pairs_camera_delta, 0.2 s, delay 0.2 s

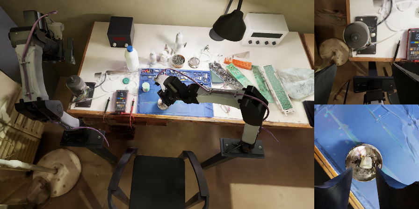R 43 -31 1017, -52 -6 85, 63 -70 34, 37. L -427 -201 837, 0 -6 100, 100 5 0, 87. Camera 984, 1 -42 -91

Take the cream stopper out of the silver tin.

R: position x=-4 y=+7 z=+31 rotation rx=-1.1 ry=+1.7 rz=-0.8 grip=-1 | L: position x=+0 y=+0 z=+0
